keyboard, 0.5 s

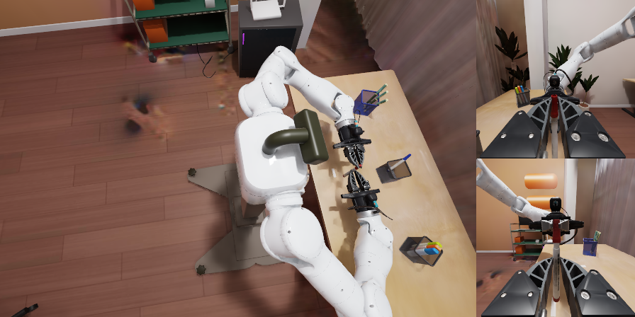R 467 912 261, -15 1 99, 99 0 15, 10. L 465 857 275, 15 1 -99, -99 0 -15, 11. Camera 1060, 0 94 33, 100 0 0

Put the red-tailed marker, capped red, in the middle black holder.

R> f1 x10 L> f33 s1 x11
